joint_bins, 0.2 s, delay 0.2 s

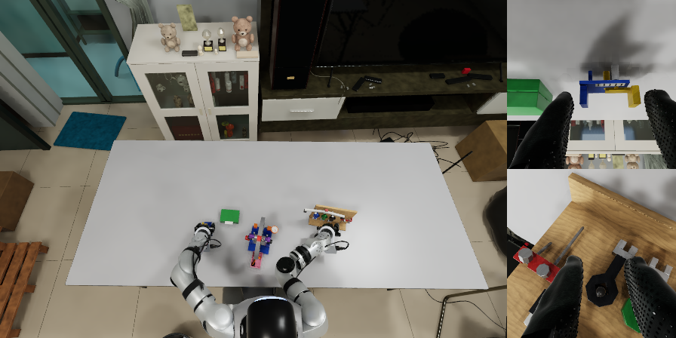R joints -59 17 -95 8 69 -13 -33, 362 -315 70, 55 -52 -65, 17 84 -52, 29. L joints -69 53 -123 27 56 5 -3, 384 247 26, 64 0 -77, 0 100 0, 49. Camera 28 42 1169, 49 -1 -87, -1 -100 0

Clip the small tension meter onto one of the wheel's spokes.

128 128 128 128 128 128 128 98 128 129 128 127 128 129 128 0
